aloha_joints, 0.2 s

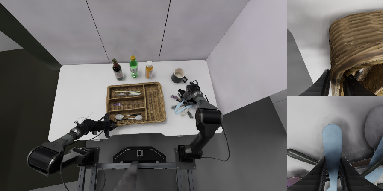R joints -4 115 -65 -9 42 46, 360 -356 29, 7 -8 -99, -69 -72 1, 17. L joints -21 81 -19 -68 28 -52, 175 140 68, 15 -52 -84, 99 7 13, 17. Camera 29 -39 1012, 35 -1 -94, -2 -100 1
[-0.375, 1.407, -0.339, -1.181, 0.491, -0.900, 0.17, -0.065, 2.001, -1.135, -0.162, 0.736, 0.794, 0.17]

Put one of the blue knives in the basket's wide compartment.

[-0.375, 1.407, -0.339, -1.181, 0.491, -0.900, 0.08, -0.064, 1.969, -1.154, -0.153, 0.786, 0.783, 0.00]
